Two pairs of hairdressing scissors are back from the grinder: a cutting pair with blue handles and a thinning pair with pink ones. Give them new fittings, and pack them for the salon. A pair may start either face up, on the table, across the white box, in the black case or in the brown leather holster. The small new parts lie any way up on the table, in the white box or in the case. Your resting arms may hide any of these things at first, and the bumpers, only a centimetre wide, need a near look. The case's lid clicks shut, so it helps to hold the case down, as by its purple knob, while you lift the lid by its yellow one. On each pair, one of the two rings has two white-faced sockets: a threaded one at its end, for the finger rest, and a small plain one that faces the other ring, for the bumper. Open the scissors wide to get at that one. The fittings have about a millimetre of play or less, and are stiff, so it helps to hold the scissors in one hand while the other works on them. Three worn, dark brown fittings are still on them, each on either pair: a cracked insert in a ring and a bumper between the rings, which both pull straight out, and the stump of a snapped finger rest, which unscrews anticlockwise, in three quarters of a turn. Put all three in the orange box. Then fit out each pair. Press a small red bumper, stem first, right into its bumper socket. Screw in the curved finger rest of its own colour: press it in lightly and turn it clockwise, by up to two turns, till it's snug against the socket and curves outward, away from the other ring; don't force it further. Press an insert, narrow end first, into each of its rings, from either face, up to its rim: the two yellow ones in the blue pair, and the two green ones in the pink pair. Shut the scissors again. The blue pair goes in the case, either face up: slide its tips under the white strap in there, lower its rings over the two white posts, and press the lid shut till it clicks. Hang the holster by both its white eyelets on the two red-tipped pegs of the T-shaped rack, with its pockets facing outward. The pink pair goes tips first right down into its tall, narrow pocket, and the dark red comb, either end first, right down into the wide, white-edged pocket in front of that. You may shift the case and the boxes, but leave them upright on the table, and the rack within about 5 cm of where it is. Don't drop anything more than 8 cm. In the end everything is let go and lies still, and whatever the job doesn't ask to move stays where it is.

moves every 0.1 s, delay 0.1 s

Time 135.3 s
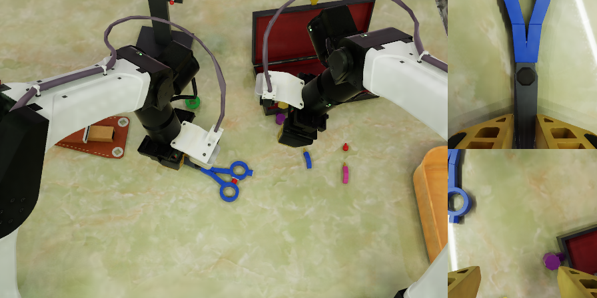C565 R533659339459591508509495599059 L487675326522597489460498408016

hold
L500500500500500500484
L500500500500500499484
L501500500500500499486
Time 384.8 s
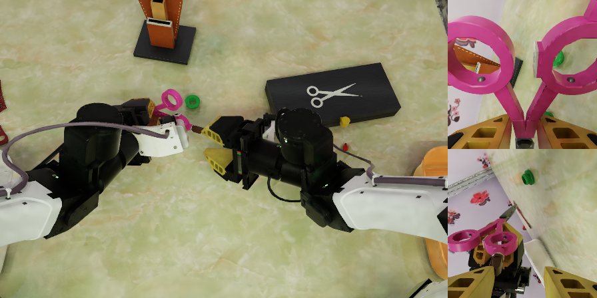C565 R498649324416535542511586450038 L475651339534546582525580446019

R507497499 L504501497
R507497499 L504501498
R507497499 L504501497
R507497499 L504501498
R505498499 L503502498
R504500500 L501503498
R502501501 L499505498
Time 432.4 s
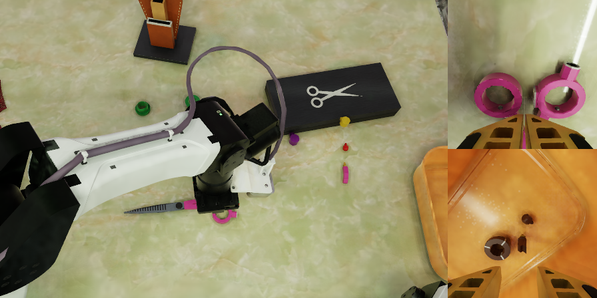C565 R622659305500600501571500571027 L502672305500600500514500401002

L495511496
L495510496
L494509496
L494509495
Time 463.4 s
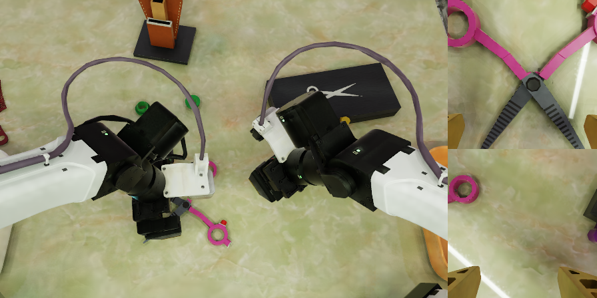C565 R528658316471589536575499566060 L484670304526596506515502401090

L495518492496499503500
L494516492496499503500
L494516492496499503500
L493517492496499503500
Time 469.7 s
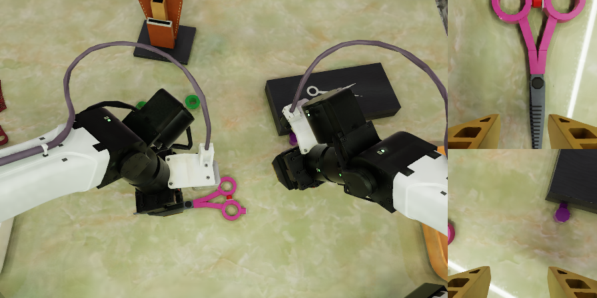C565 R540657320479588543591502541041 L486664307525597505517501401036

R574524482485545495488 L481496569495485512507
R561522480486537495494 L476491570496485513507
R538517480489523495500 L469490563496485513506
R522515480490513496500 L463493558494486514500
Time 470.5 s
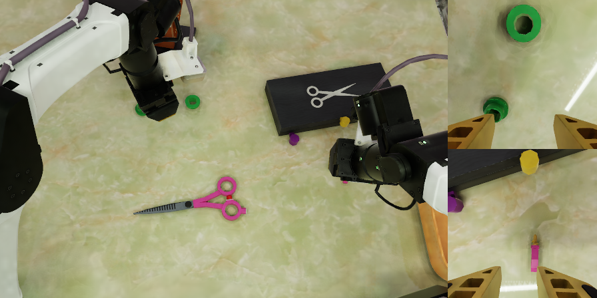C565 R563661320500592540600503492026 L474662351508599506546501411045

R508511484493502496500 L469503503492494509500
R506507490495501497500 L481502495493497507500
R503503495497500499500 L487502493494499505500
R501502498 L490501496496499505500
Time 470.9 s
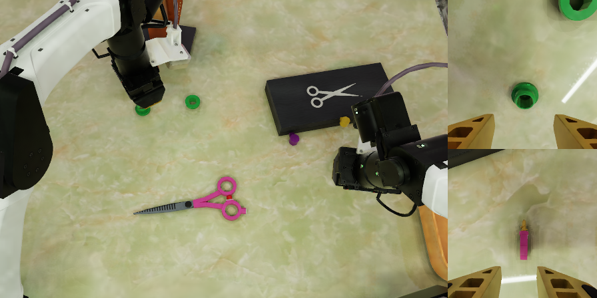C565 R565664316504594535599499490026 L467662355503600502551500414045

L490502497497499504500
L491503498497499504500
L492503498497499503500
L493502499498499502500
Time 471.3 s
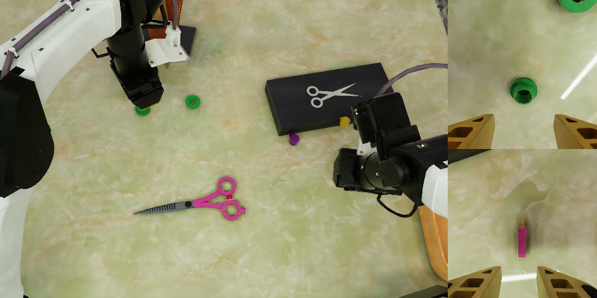C565 R565664316504594534599499490026 L467662354501600500551499414045

L495501500
L497499500
hold
hold
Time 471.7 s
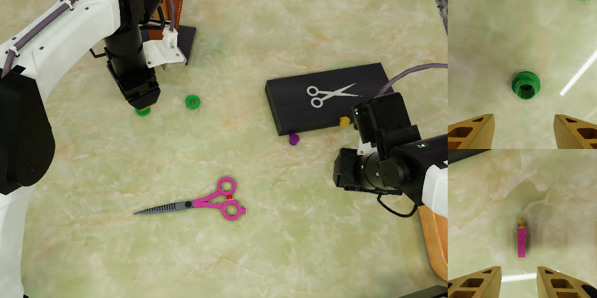C565 R565664316505594534599499490026 L465663354499600498552499415045

hold
hold
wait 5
R500507504 L502508501
R500514506 L503515501
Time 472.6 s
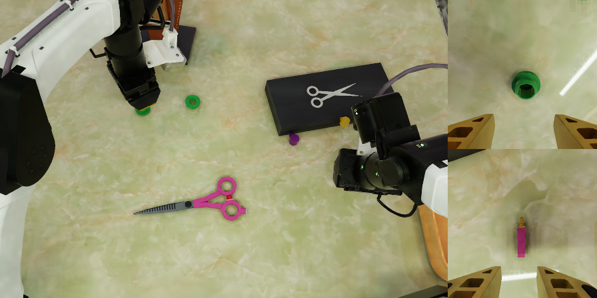C565 R565664316505594533599498490026 L465663354499600498552499415045

R500518508 L503520500
R499513509 L503521500
R498508511504500501500 L503520500
R497506512505500501500 L504518501
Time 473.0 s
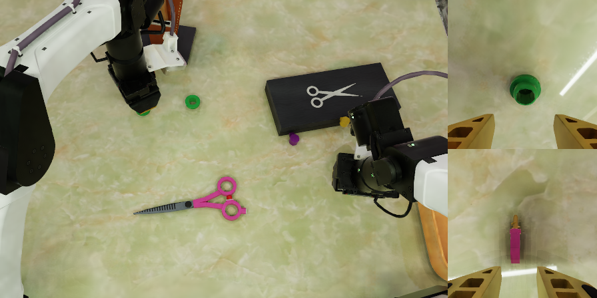C565 R566670316506595530599497490026 L465666354499600498552499415045

R498507511504500501500 L504520500
R498507510504500501500 L504521499
R498505509504500501500 L504518500
R498505509504500501500 L503518499
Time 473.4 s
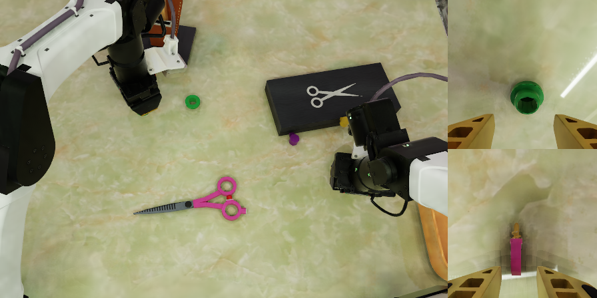C565 R566672317506595531599497490026 L465668354499600499552499415045

R499506509504500501500 L503519499
R499505508503500501500 L503518498
R499502507503500501500 L503515499
R498499507503500501500 L502513499
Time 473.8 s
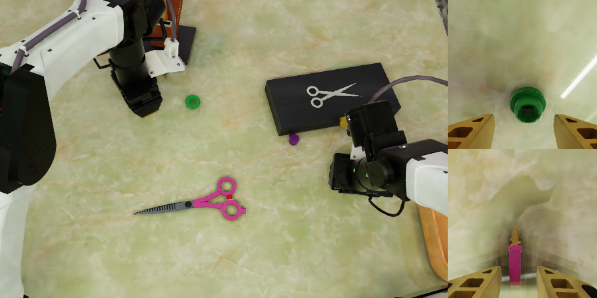C565 R566674318506595531599497490026 L465670355499600499552499415045

R498499506503500501500 L502511498
R498499506503500501500 L502511498
R498499506503500501500 L502511497
R498499505 L502510498
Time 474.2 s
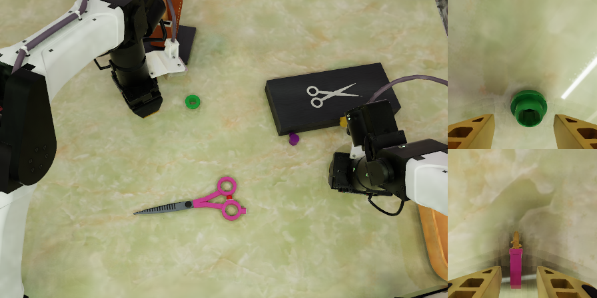C565 R566674318505595532599498490026 L465671355499600499552499415045

R499500503 L502506499
L502503500
hold
hold
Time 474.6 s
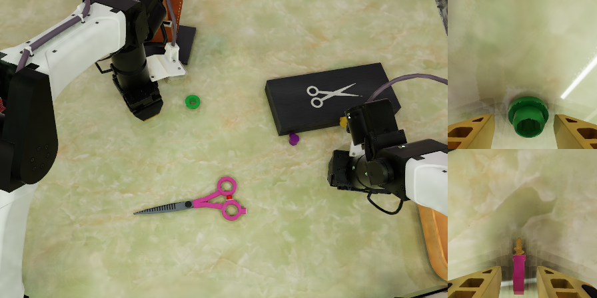C565 R566674320505594534599499490026 L465674354499600498553499415045

hold
hold
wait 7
R500500499500500500473 L500499500500500500460
R500500499500500500473 L500499500500500500460
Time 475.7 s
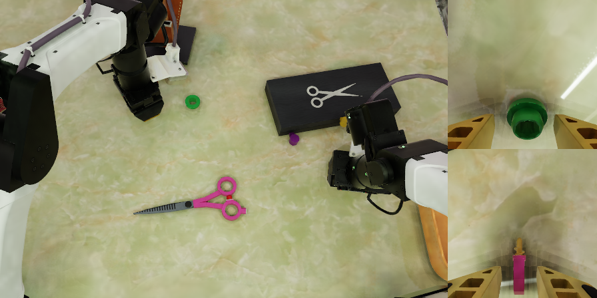C565 R566674320505594534599499490018 L465674354499600498553499415035

R500500499500500500490 L500499500500500500477
R500500500500500500493 L500499500500500500480
R500500500500500500493 L500499500500500500480
R500500500500500500493 L500499500500500500480
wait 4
R499477494 L499472500
R499454489 L498445500
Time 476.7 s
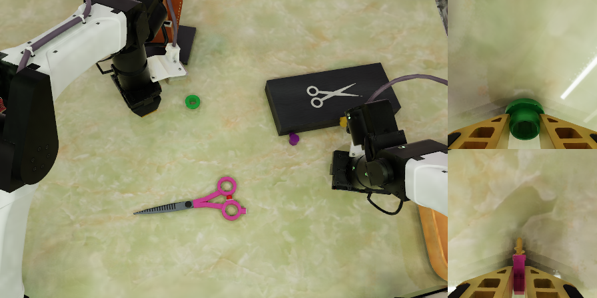C565 R566674319505594534599499490007 L465673354499600498553499415022

R487461495500495500493 L480446500503494499490
R476478506501490500493 L461462498506487498490
R452495512497480499493 L462482490502489499490
R436497516496473498493 L473487500504491499490
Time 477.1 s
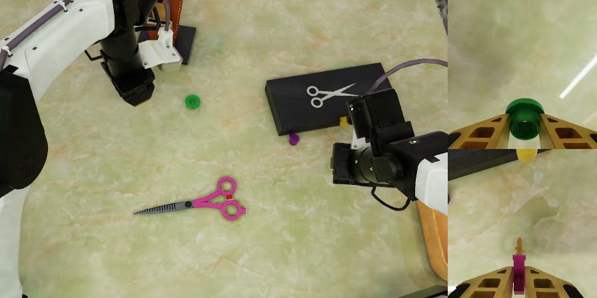C565 R562666319502593535600499496007 L461663353499600499556499417022

R421487523499468500493 L492487510507496498490
R416482523502466501493 L500487508506499498490
R417488512501466501493 L501487506506499498490
R417493503499467500493 L501486506506499498490
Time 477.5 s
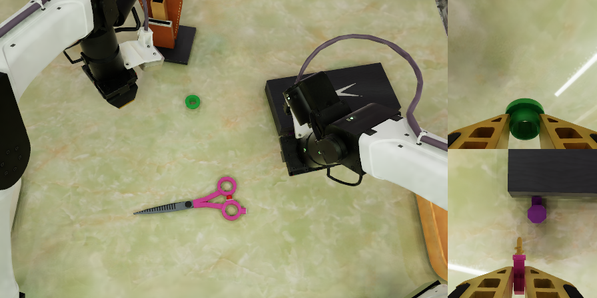C565 R534665326490594533595498532007 L456663353499600499561499421022

R417496494499467499493 L501487506505500499490
R416497490499468499493 L500490504504500499490
R418499482499468499493 L500496503
R420501477499469499493 L500499502
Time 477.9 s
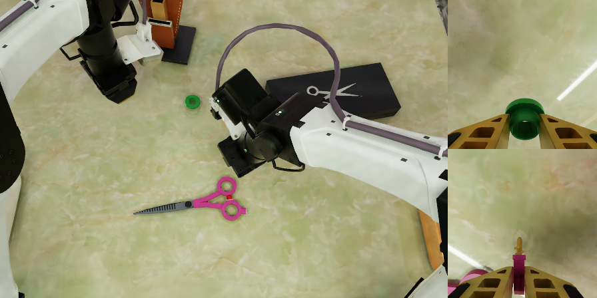C565 R510665325481594529581498559007 L456660354500600503561502421022

R435502476499474499493
R449501478499479499493
R473499486499487499493
R487497493499493499493
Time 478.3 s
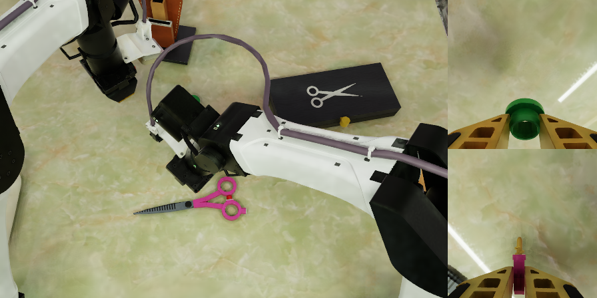C565 R489667318473594523562498579007 L456660354501600504561502421022

R495497496499496499493
R496497497
R496497497
R496497497
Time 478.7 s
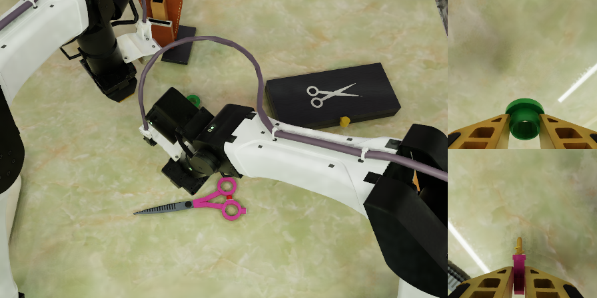C565 R489667318473594522560498580007 L456660354501600504561502421022

R496497497
R497499497
R498500497
R500501498
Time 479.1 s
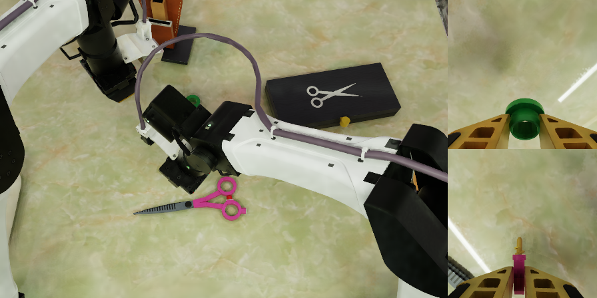C565 R488666317473594522559499581007 L456660354501600504561502421022

hold
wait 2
R499505501
R499509501
R499513501
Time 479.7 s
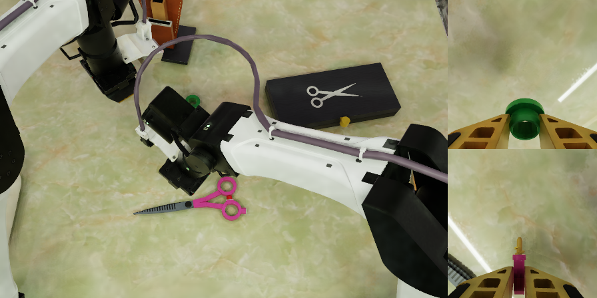C565 R488667317474594521559499581007 L456660354501600503561502421022

R499514501
R498513502
R498511502
R499512501
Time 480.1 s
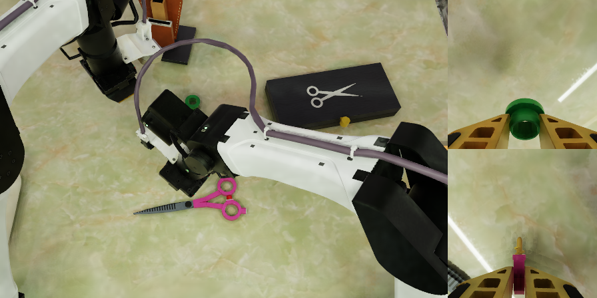C565 R488670317474595520559499581007 L456660354501600503561502421022

R499513501
R500514501
R499511501
R499509501
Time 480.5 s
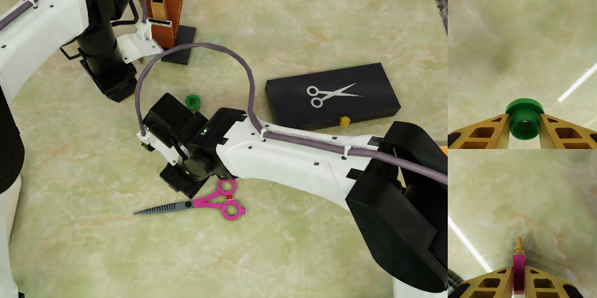C565 R488672317475595520559499581007 L456660354501600504561502421022

R499506502
R499506501
R500506501
R500506501
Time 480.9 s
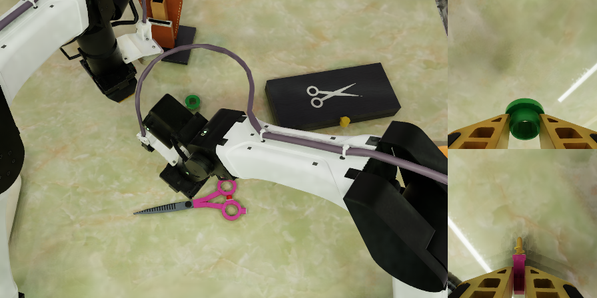C565 R488672317474594520559499581007 L456660354501600504561502421022

R500505501
R499502502
R499501502
R499500501
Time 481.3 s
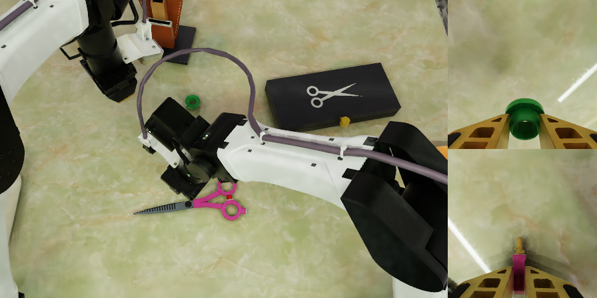C565 R488673317473594521559499581007 L456660354501600504561502421022

hold
hold
hold
R501500500499501499516
R501500499500501499516
